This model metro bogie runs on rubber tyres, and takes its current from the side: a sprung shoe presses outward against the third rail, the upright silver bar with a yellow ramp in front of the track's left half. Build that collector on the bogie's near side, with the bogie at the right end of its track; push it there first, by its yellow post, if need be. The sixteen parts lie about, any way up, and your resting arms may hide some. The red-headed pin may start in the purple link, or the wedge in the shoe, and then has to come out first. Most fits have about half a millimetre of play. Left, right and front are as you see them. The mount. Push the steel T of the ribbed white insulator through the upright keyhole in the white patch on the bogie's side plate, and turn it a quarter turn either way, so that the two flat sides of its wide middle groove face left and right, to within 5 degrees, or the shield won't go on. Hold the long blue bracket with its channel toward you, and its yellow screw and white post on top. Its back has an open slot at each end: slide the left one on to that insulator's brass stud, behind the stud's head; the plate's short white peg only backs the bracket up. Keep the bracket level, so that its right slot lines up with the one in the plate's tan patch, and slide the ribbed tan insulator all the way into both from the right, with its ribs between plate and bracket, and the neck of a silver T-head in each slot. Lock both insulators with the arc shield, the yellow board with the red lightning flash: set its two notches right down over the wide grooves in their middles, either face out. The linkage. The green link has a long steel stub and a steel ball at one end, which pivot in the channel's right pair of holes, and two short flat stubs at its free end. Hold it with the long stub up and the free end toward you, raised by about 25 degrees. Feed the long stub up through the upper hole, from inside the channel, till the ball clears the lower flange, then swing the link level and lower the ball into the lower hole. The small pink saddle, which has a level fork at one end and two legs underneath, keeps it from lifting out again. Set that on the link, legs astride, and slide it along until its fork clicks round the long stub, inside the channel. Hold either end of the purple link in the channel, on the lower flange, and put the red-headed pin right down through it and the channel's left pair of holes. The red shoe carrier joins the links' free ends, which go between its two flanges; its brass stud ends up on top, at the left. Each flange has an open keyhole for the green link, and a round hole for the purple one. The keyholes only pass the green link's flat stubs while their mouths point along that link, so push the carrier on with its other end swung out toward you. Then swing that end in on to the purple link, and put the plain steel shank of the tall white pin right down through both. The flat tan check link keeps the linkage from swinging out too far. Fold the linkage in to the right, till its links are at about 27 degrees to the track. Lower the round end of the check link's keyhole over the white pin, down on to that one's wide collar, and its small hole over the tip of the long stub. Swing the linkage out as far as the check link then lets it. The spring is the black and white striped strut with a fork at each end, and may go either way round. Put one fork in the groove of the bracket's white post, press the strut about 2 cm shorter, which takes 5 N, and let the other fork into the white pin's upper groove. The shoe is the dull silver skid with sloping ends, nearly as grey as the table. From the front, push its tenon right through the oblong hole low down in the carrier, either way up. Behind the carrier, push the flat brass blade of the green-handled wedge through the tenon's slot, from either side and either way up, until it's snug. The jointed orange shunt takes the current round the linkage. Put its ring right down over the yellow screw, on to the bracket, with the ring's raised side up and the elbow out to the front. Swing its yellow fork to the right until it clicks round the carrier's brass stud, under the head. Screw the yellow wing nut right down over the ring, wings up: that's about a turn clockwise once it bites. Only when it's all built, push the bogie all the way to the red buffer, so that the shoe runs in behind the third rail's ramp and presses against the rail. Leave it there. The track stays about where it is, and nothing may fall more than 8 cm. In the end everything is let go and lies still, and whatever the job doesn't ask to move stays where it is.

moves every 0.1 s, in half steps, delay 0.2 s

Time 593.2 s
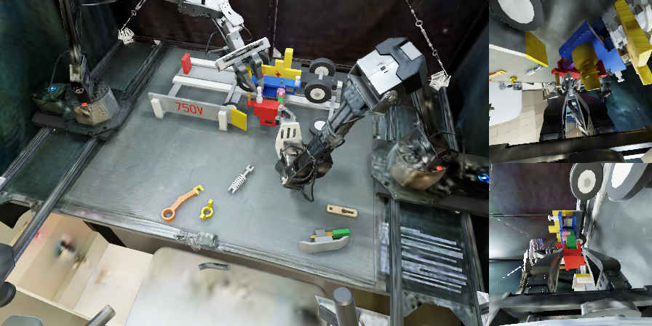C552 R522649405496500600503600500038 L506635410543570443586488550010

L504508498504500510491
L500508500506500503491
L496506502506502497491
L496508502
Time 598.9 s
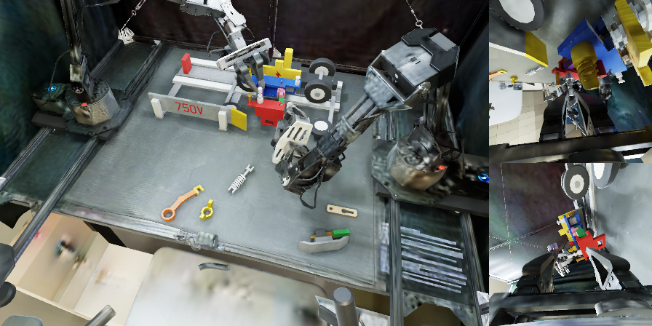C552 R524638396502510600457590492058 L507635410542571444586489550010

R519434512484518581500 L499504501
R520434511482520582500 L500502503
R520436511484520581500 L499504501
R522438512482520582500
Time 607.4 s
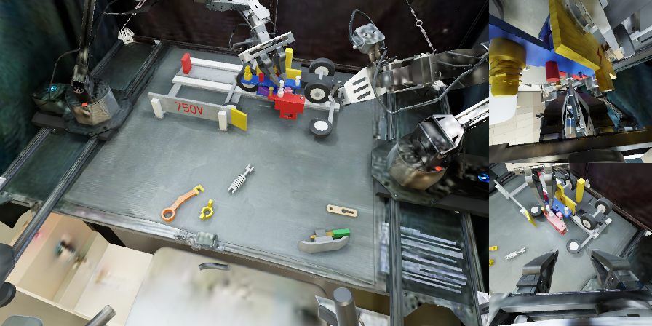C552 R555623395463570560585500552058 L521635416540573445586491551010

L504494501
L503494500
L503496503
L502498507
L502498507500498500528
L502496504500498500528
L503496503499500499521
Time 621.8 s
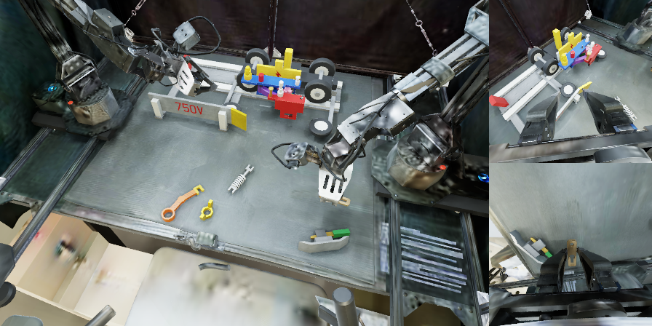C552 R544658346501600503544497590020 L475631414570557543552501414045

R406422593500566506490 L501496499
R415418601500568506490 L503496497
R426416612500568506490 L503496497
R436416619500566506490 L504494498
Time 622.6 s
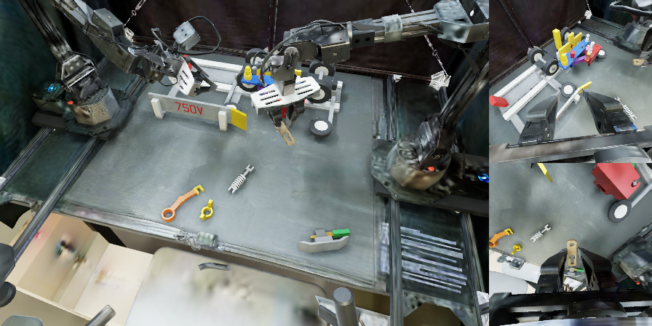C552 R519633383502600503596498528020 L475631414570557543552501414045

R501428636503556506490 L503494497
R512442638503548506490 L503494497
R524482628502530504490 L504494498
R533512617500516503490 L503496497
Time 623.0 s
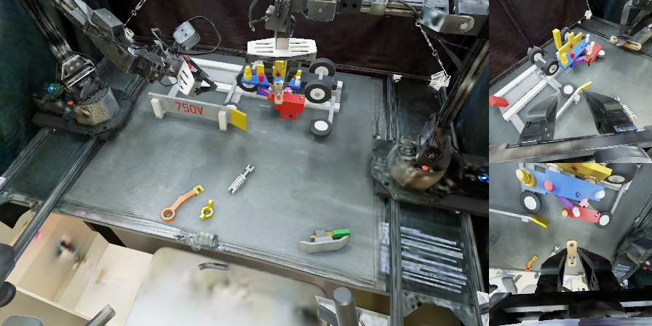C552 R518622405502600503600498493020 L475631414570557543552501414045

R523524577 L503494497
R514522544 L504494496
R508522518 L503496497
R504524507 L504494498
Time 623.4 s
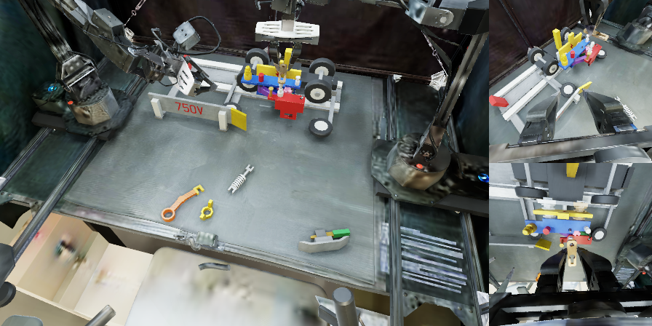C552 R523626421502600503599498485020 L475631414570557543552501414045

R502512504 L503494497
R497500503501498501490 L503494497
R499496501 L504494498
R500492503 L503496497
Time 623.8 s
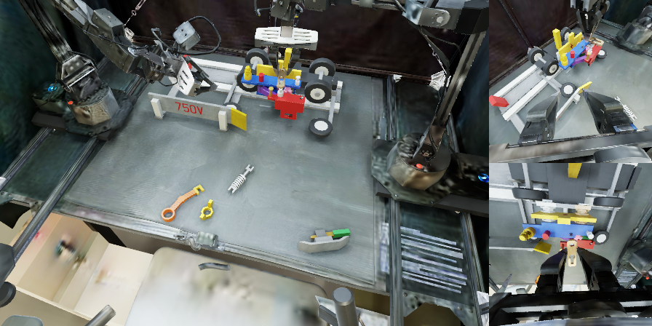C552 R522630421502600502599498486020 L475631414570557543552501414045

R500488503 L504494498
R500488503 L503496497
R500488503 L504494498
R500488503 L504494498
R500488503 L503496497
R502486504 L503494497
R500488503 L503496497
R500486503 L504494498
R500486503 L504494498
R500488503 L504494498
R500488503 L503494500
R500488503 L503494497
R500488503 L503496497
R506478506503500506490 L503494497
R511470505504502507490 L504494498
R511470505504502507490 L501496499
R507478504503502506490 L503496497
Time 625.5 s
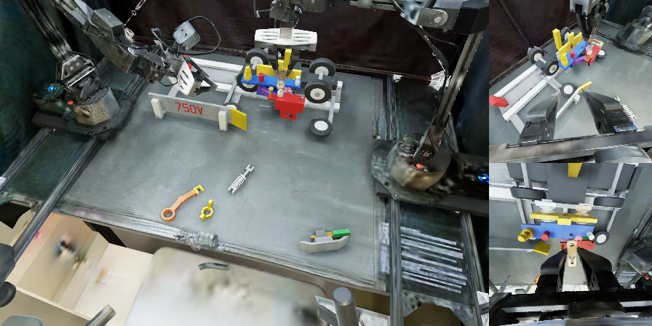C552 R522629421501600503599499487020 L475631414570557543552501414045

R504490504 L504494498
R501498501501500501490 L503496497
R500502500 L503496497
R500502500500498500490 L504494498
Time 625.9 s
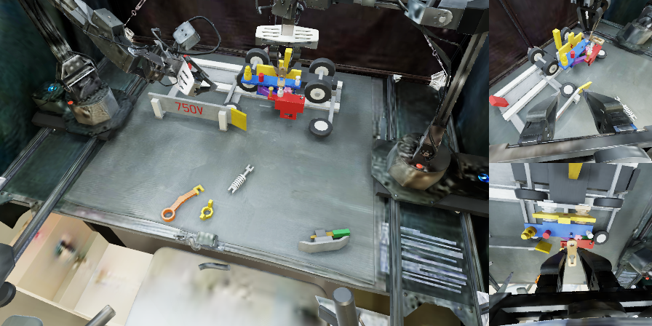C552 R522629421501600504599500487020 L475631414570557543552501414045

R501502501 L503496500
L503496497
L503496497
L503496497
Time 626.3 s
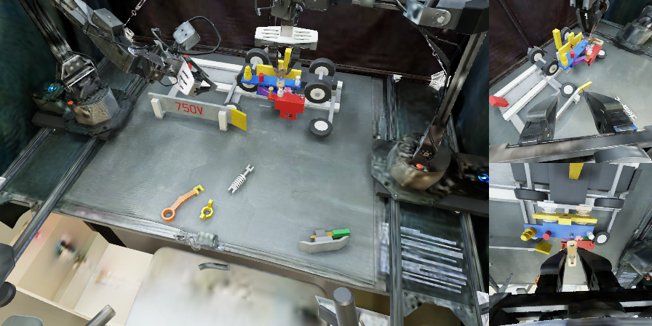C552 R522630421501600503599499487020 L475631414570557543552501414045

L504494498
R501496499 L504494498
R501496501 L504494498
R500496500 L504494496
R503494500 L503496497
R503496500 L503494497
R503496500 L503496497
L504494498
L503496497
R501496501 L503496497
R499496499500502497490 L503494497
R496498496500502494490 L504494498
R494498497 L504494498
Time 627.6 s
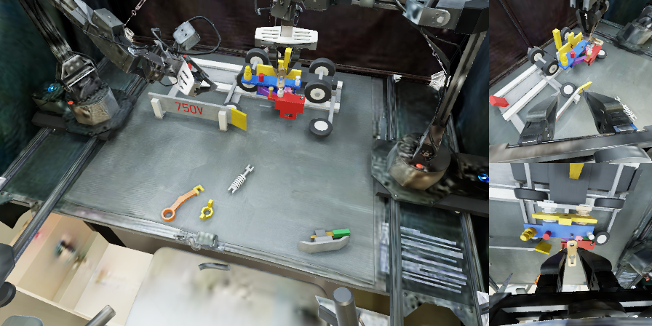C552 R522630421502600503599499487020 L475631414570557543552501414045

R492498500 L503496497
R496500502 L503496497
R501506501499502499490 L503496497
R500506500 L504494498
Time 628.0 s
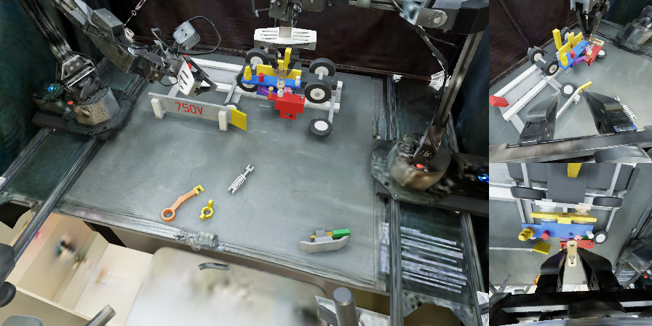C552 R522630421504600503599497487020 L475631414570557543552501414045

L503494497
L503496497
L503496497
L503496497
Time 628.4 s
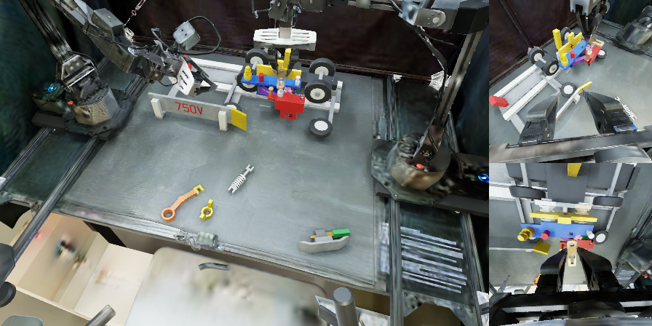C552 R522631421504600502599496487020 L475631414570557543552501414045

L503496497
L503494497
L503496500
L503496497
L503494497
L503496497
L503496497
L503496497
L503496500
R503498506500502500490 L504496498
R506498511500506500490 L503494497
R504498510 L501496499
R504500507
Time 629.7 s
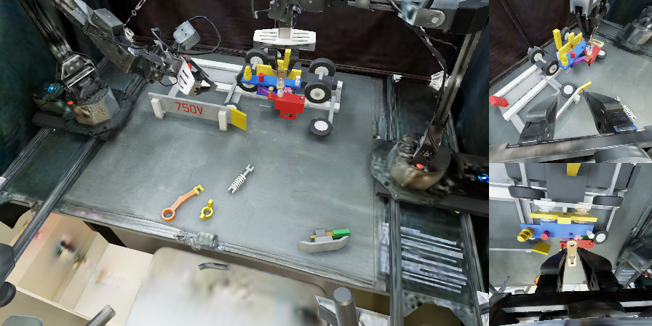C552 R522631421505600502599496485020 L475630414570557543552501415045

R500500500500500500490 L503496497
R496500496
R497500494
hold
hold
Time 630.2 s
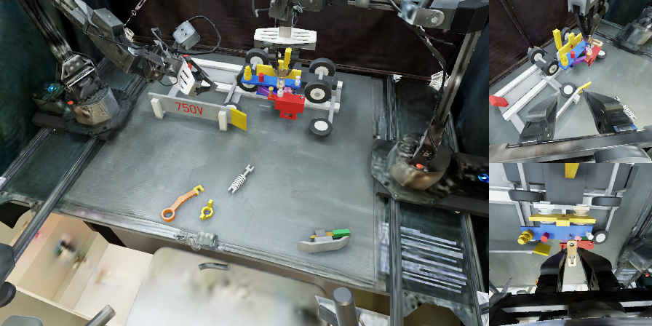C552 R522631421505600502599496483020 L475630414570557543552501415045

hold
R497500497
hold
hold
hold
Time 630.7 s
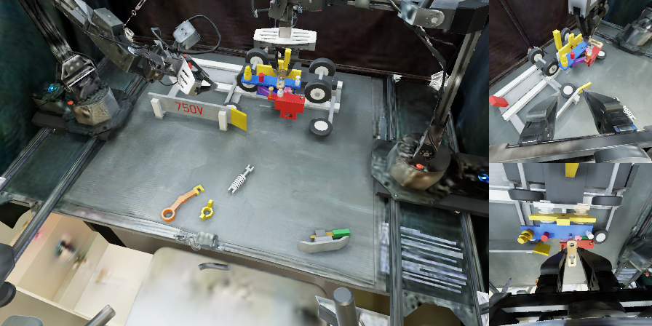C552 R522631421505600502599496484020 L475630414570557543552500415045

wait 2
R504504498501496499490
R506506497
R507510496500496497490
R507512493
R508512494
R507514496
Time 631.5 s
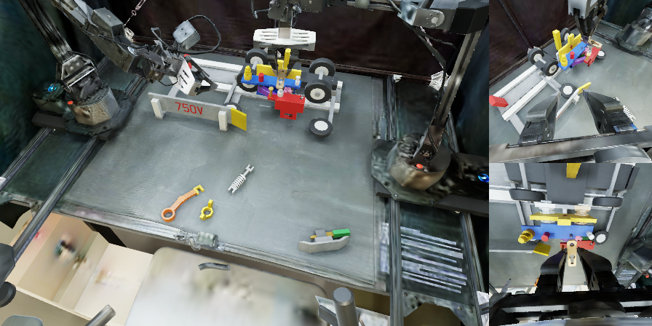C552 R522631421505600503599496485020 L475630414570557543552500415045

R507514496
R507516496
R507516496
R507516496
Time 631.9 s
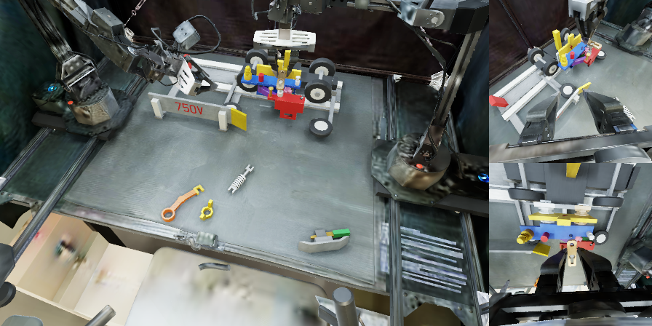C552 R522632421505600503599496485020 L475630414570557543552500415045

R506512497
R503508500
R501506499
R501504499
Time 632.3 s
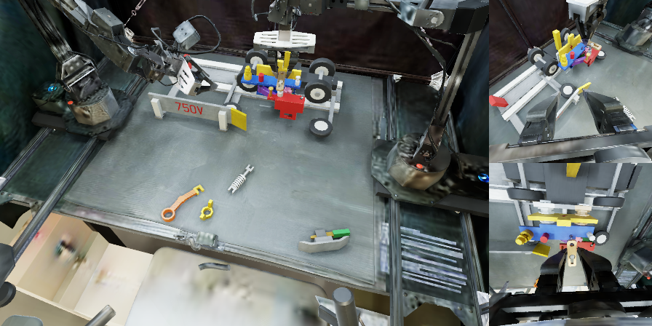C552 R522633421505600502599495485020 L475630414570557543552500415045

hold
hold
hold
R504500501502500504490
R509500505502504504490
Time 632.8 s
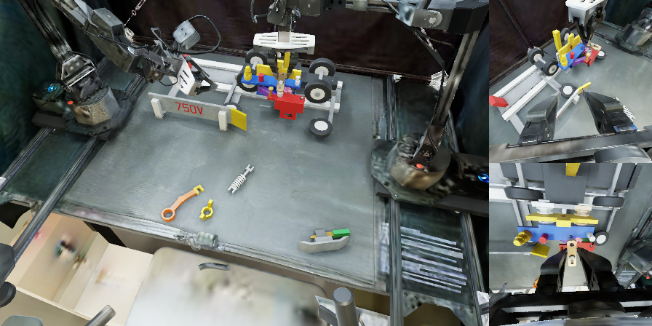C552 R522633421506600502599495485020 L475630414570557543552500415045

R509506503500506503490
R508512500
R509516503500506500490
R507516501499506499490
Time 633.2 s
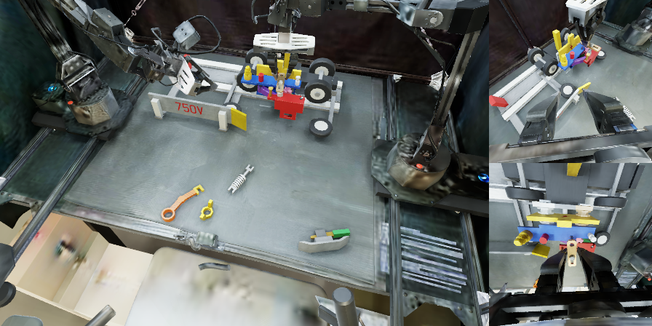C552 R522634421504600502599496485020 L475630414570557543552500415045

R507512501
R503510500
R500506497500502500490
R500506497
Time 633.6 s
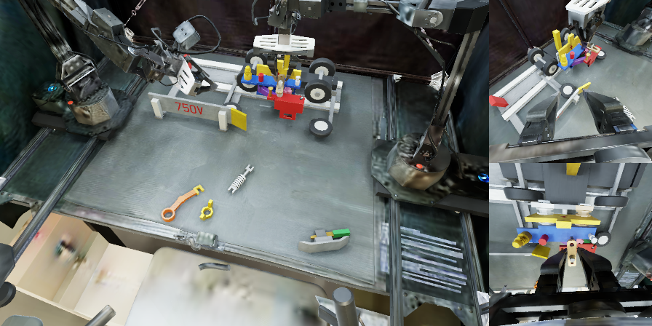C552 R522635421505600502599496484020 L475630414570557543552500415045

hold
R501504499
R501504499
R503504503
R503504500
R503506500
R503504500
R503504500
R503504500
R501504501
R504504501
R503504500
R510502501
R516496504
R514498505
R511496503
R506500503
R501504499
R500504497
R501504499
hold
R501504499
R500504500
R500504500
hold
R501504499
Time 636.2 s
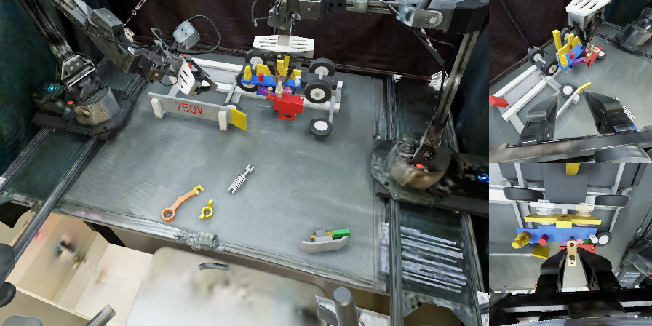C552 R521636421504600503599496484020 L475630414570557543552500415045

hold
R501504499
R503504500
R503504500
R503504500
R504502501
hold
R504500498
R507506501497506497490
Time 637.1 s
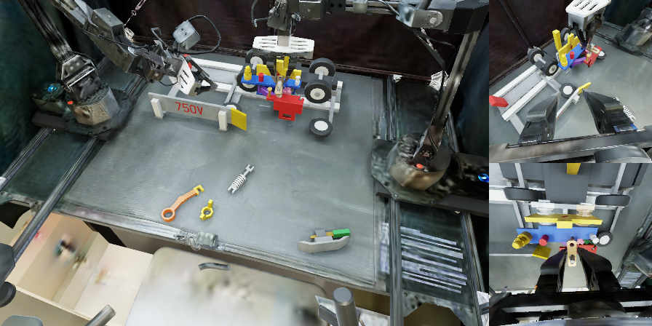C552 R521636421504600503599497483020 L475630414570557543552500415045

R510512501496514496490
R511514503496516496490
R510510501497510497490
R508506500
R503500497499500499490
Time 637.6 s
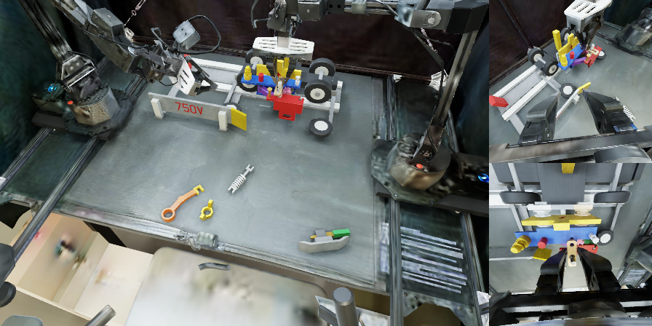C552 R522637421505600502597496477020 L475630414570557543552500415045

R497498494500498500490
R497498494
R498498496
hold
R498498496
R498498496
hold
R497496497
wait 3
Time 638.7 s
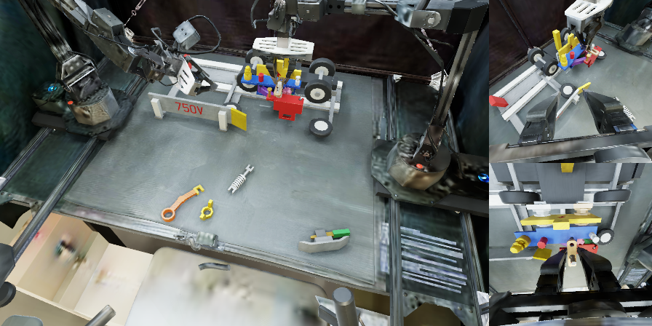C552 R521637421505600502597496477020 L475630414570557543552500415045

hold
R501492499500500503490
R503488497503498506490
R503490497
R504494498
R504502498
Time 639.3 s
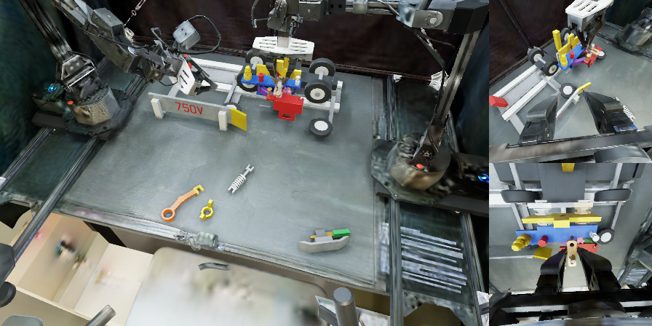C552 R521636420503600503597498477020 L475630414570557543552500415045

R501508501499498499490
R501506501
R501506499
R501506499
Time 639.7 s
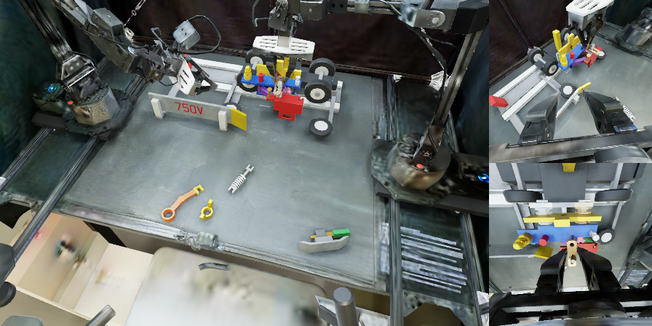C552 R521636420502600503597498478020 L475630414570557543552500415045

R500506500
R500506500
R501506501
R501506501
R500506500
R500506500
R501506499
R501504501
R501506501
R501506501
R506510503498500496490
R510514507
R510514507498502496490
R507510507
R510510507
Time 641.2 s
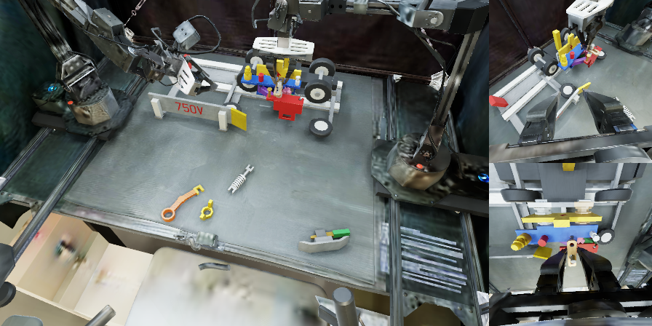C552 R521637420503600502597497478020 L475630414570557543552500415045

R503502503500500500490
R500498500
hold
hold
hold
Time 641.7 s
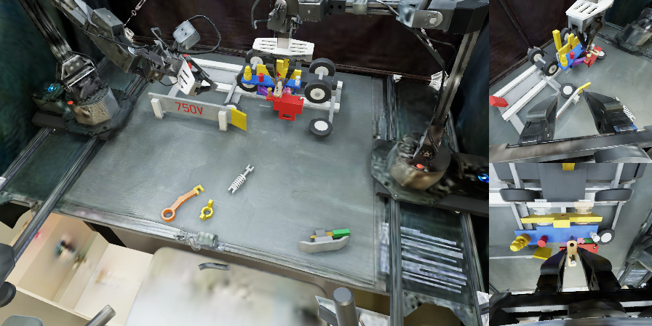C552 R521637420504600502597496478020 L475630414570557543552500415045

R497496503
hold
hold
hold
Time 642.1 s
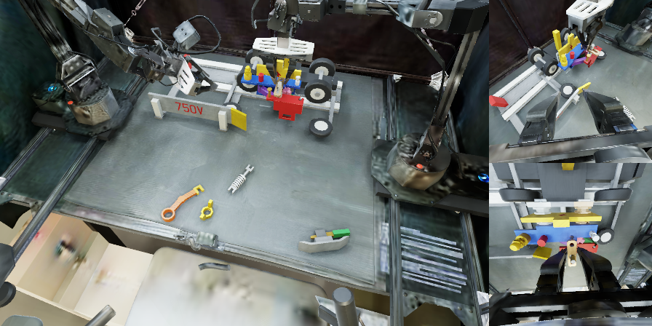C552 R521637420504600502597497478020 L475630414570557543552500415045

hold
R507506504
R513512507500502497490
R516512507
R517512505
R516514504
R511512503
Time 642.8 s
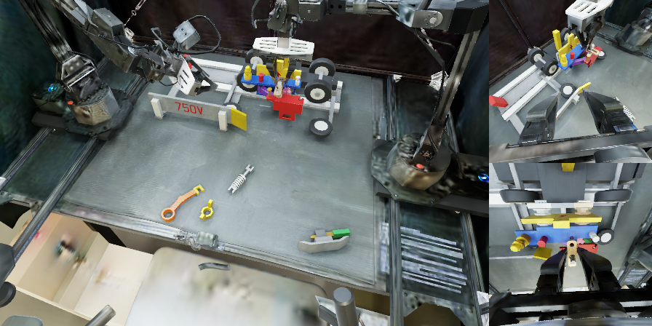C552 R522637421504600502597497477020 L475630414570557543552500415045

R510512501
R510512501
R511514503
R511516503
R511516503
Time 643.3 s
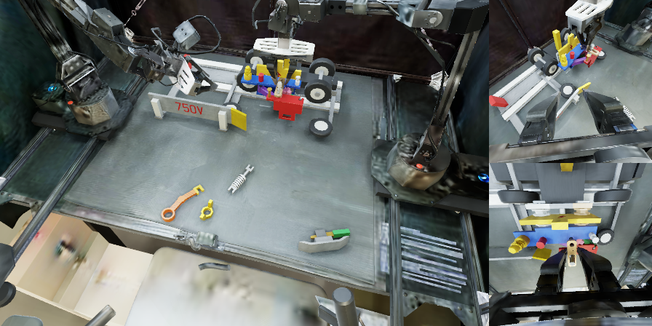C552 R522638421504600502597497477020 L475630414570557543552500415045

R506510500
R500506497501498499490
R500508497
R501508499
R503508500
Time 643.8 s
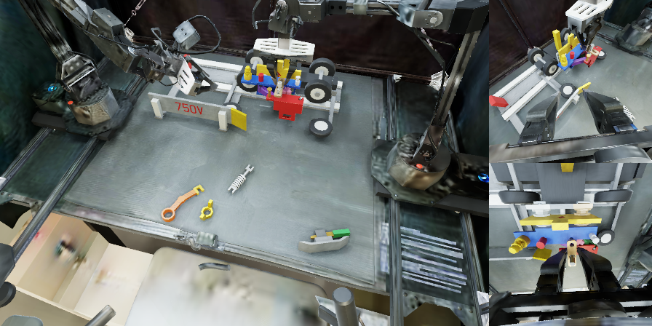C552 R522638421504600502597497478020 L475630414570557543552500415045

R501508499
R503508500
R501508499
R504508498
R501508499
R501508499
R501508499
R501508499
R501508499
R503508500
R503508500
R503508500
R506508500
R504508496
R501508496499500499490
R501508499
R500506497
R501508499
R504508501
R504508498
R504508496
R503508494
R501508496
R500506497
R503506497
R503506497
R503506497
R503506497
R503508497
R503506497
R503506497
R503506497
R503506497
R503506497
R503506497
R501506499
R503506497
R501506499
R501506499
R500492503501500501490
R500480508504502504490
R499478507503502506490
R497474509503502506490
R497476511503502506490
R499476516503504508490
R502484513500502506490
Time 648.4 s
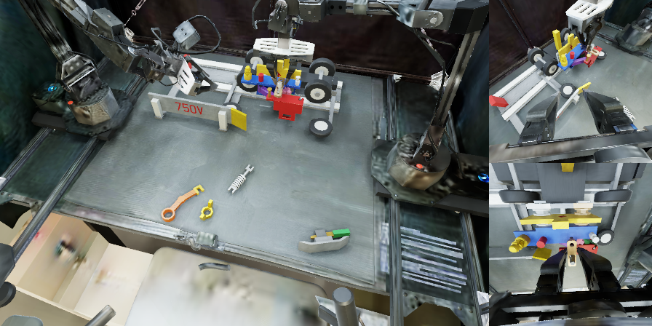C552 R521637421504600502597497478020 L475630414570557543552500415045

R500490506
R499496501501500501490
R500498500
hold
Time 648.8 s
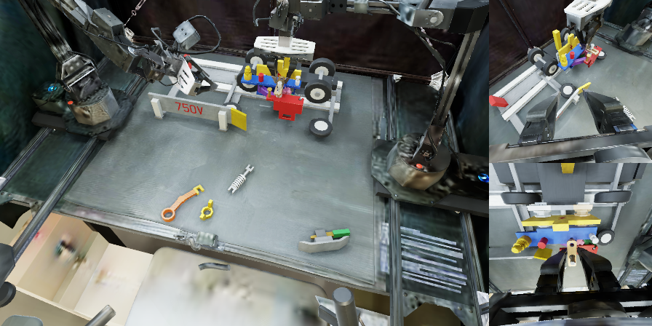C552 R522637421503600502597498477020 L475630414570557543552500415045

hold
R499496501
R500496503
R501496501
hold
R500496503
hold
hold
hold
R501496501
hold
hold
hold
hold
R501496501
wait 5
R501498496
R501496490
R501496493
R500498494
R498504496
R497506497
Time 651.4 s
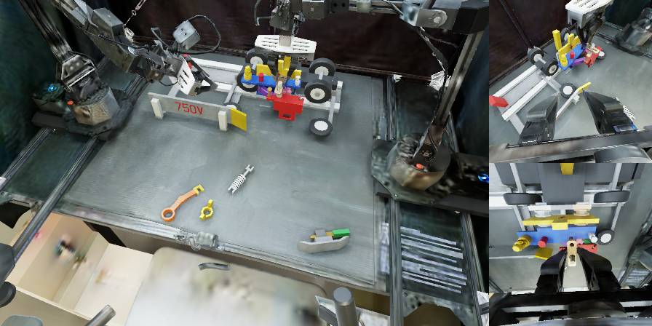C552 R522636421502600503597499477020 L475630414570557543552500415045

R496508499
R497508497
R497506497
R500506497
R497506497
R497506497
R497506497
R498506496
R500506497
R497508497
R497506497
R500506497
R498506496
R497506497
R500506497
R500512497
R499516499497500497490
R497516497
R498514496
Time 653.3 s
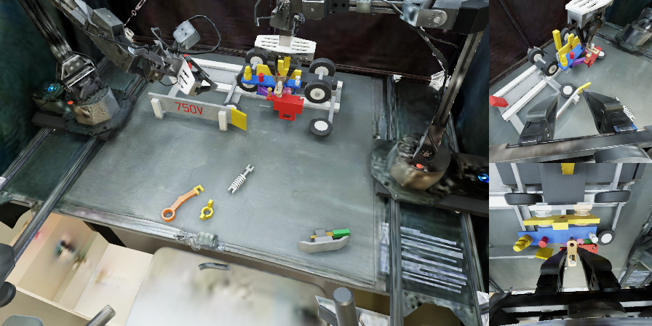C552 R522636421501600503597500477020 L475630414570557543552500415045

R498506496
R500502497499498499490
R498502496
R499504499
R499504499
R497502497
R498504496
R498504496
R497502497
R497502497
R498504496
R497504497
hold
R499504499
hold
R499504499
R504514498496500496490
R508520500493500493490
R507520501494500494490
R506516503496498496490
R504516501496498496490
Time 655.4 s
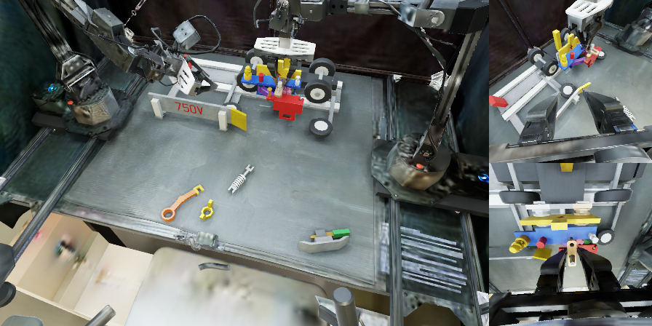C552 R522638421503600501597497477020 L475630414570557543552500415045

R504518501496500496490
R504518501
R504520501496500496490
R506522503496500496490
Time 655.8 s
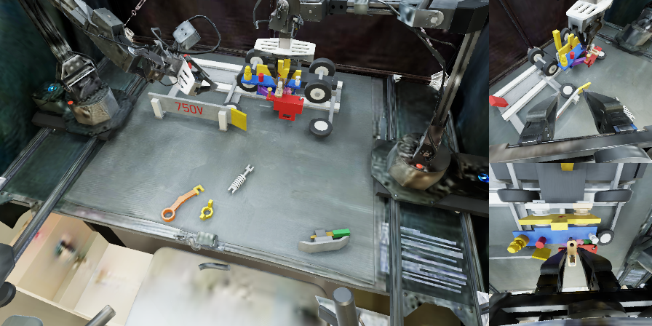C552 R522638421503600501598497478020 L475630414570557543552500415045

R504524501496502496490
R506524503496502496490
R501518499497500497490
R497510494499498499490
R497510497
R497512497
R497512497
R497510497
R497512497
R500512497
R498510496
R500510497
R498510496
R498510496
R500508497
R500510497
R498510496
R494506500499500501490
R490504502
R494504500
R496504502
R497504497
